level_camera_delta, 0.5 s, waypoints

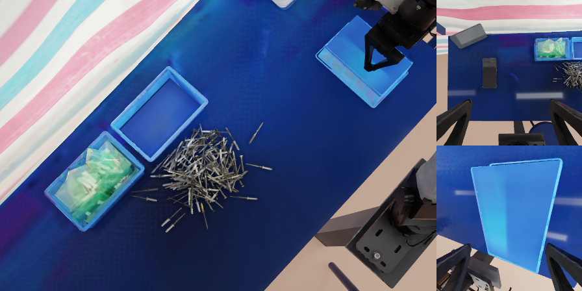R 286 886 335, -25 92 -31, 66 40 64, 86. L -223 641 -127, -36 88 33, 69 1 72, 90. Camera 959, 0 98 19, 100 0 0

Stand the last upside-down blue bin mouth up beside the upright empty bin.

R486520498506498500499
